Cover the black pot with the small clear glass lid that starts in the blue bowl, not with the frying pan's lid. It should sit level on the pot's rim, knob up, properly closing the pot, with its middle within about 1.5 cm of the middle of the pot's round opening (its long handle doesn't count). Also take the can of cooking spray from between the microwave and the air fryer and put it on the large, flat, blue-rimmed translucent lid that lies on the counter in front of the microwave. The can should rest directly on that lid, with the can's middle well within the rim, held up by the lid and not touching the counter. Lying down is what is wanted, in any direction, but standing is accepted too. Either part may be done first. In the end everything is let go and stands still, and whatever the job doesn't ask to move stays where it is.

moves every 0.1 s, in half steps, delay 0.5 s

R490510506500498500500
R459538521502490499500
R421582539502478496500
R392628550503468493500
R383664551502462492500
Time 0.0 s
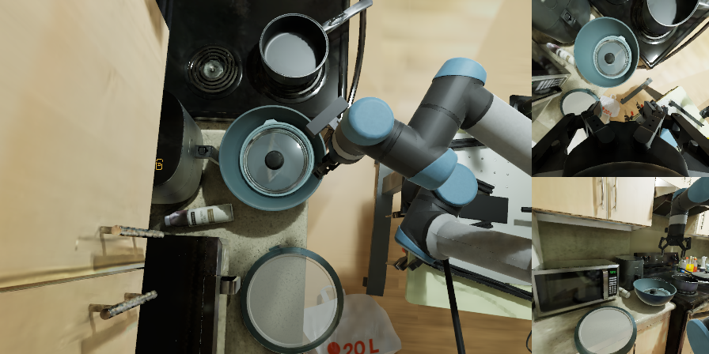C581 R534748293498600500575502566085

R389686541504462491500
R405692528504462491500
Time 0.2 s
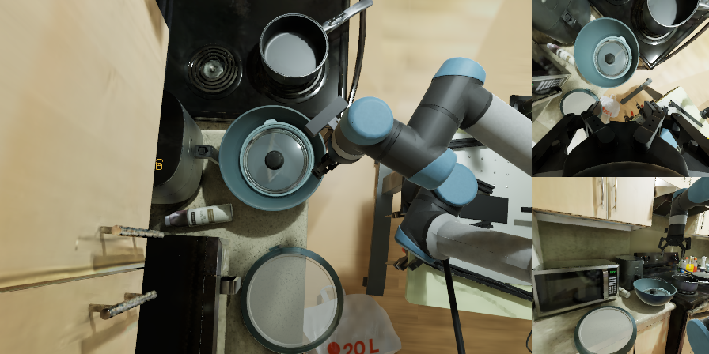C581 R533749294498600500574502567085

R428682516504464491500
R452650506500470493500
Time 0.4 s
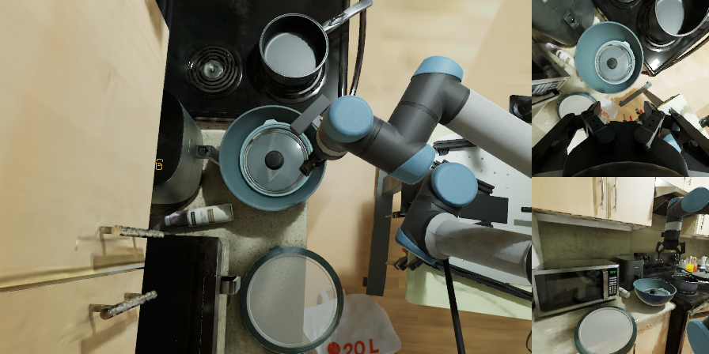C581 R525756298498600501569501572085

R476600499500480496500
R493548497501492497500
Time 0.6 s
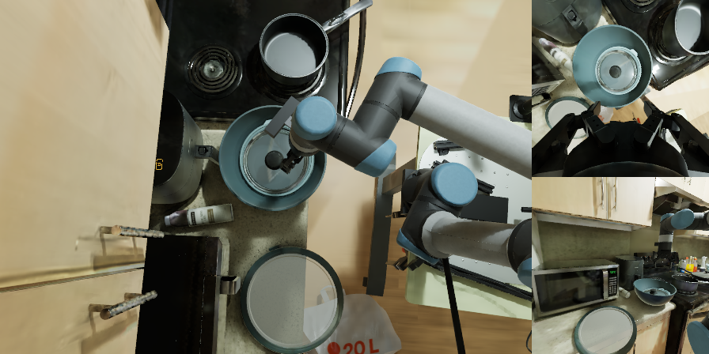C581 R514771303500600502560498580085

R502516496
R503506498
